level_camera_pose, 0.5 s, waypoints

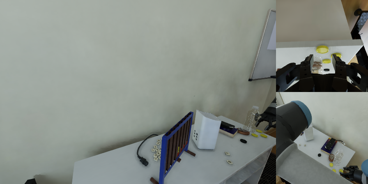R 893 464 691, -66 70 -26, 36 -1 -93, 41. Camera 503, 0 28 96, 100 0 0
R723616423434570474536499407041

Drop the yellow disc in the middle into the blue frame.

R720620422434570474536499407041
